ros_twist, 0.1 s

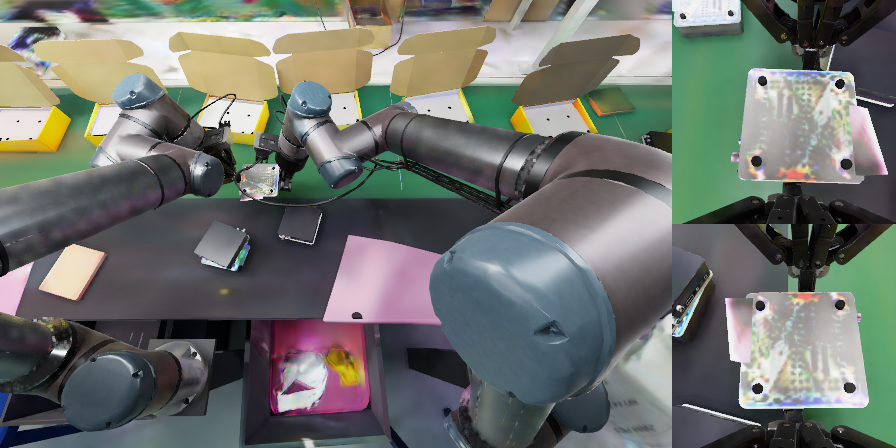R 478 154 82, -1 34 -94, 100 -1 -1, 0. L 490 278 86, 0 -30 -96, -100 0 0, 0. Camera 72 5 750, 39 0 -92, 0 -100 0

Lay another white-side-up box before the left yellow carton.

right_twist: {linear: {x: 0.035, y: 0.044, z: -0.011}, angular: {x: 0.02, y: -0.01, z: -0.05}}
right_gripper: {position: 0.000}
left_twist: {linear: {x: 0.037, y: 0.044, z: -0.013}, angular: {x: 0.00, y: 0.01, z: -0.05}}
left_gripper: {position: 0.000}
